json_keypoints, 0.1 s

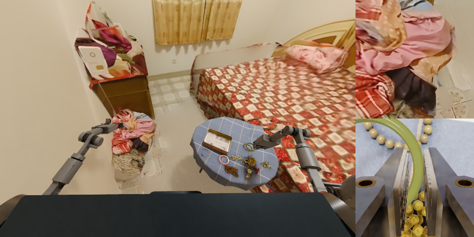R 467 -595 90, 19 -7 -98, -31 -95 1, 9. L 613 440 195, 75 0 -66, 1 -100 1, 81. Base. Camera 60 -1 911, 64 -1 -76, -1 -100 1
{"right": {"points": [443.8, -586.6, 207.5, 471.8, -581.3, 90.0, 462.6, -609.0, 90.2]}, "left": {"points": [522.2, 440.2, 273.6, 613.1, 389.5, 195.6, 612.2, 490.1, 194.1]}, "base": [0.0, 0.0, 0.000]}

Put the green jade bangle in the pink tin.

{"right": {"points": [460.5, -535.0, 207.5, 487.1, -533.9, 90.0, 480.9, -552.9, 90.1]}, "left": {"points": [521.9, 440.5, 273.8, 612.9, 389.7, 195.8, 612.0, 490.3, 194.2]}, "base": [-0.2, 0.0, 0.000]}
